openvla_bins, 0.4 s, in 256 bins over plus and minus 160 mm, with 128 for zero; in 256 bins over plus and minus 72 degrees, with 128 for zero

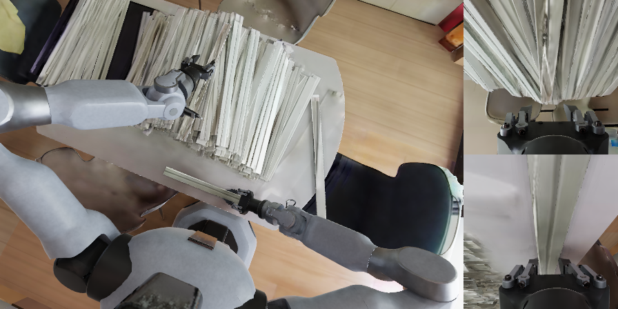R -24 160 979, -76 -18 62, -37 91 -18, 33. L -87 -327 839, 27 -65 71, -94 -32 7, 53. Camera 1001, 0 -20 -98

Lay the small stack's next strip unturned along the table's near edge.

128 128 128 128 128 128 65 128 128 128 128 128 128 153
